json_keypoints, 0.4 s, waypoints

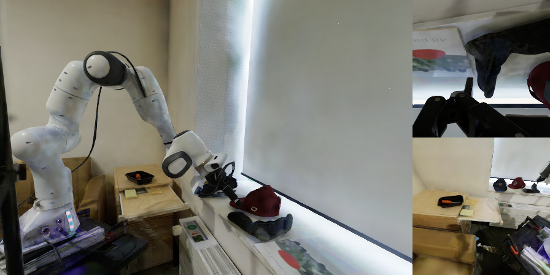R 358 -578 210, 34 -53 -78, 81 59 -4, 84. Camera -380 -821 555, 88 46 -12, 46 -89 2
{"arm": {"points": [316.7, -514.2, 303.6, 315.7, -608.0, 212.5, 399.8, -547.0, 208.1]}}

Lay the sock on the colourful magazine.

{"arm": {"points": [322.6, -548.0, 298.7, 319.5, -639.4, 205.3, 406.8, -583.1, 205.1]}}
